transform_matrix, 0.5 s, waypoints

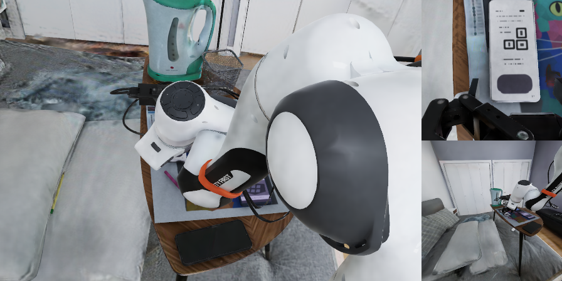R 527 147 24, 51 -1 -86, -3 -100 -1, 88. Camera -111 202 702, 70 -15 -70, -12 -99 10
matrix: 0.861 -0.032 0.507 0.527 -0.033 -0.999 -0.008 0.147 0.507 -0.010 -0.862 0.024; gripper: 0.088

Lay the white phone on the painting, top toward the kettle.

matrix: 0.864 -0.021 0.502 0.511 -0.018 -1.000 -0.011 0.148 0.502 0.001 -0.865 0.097
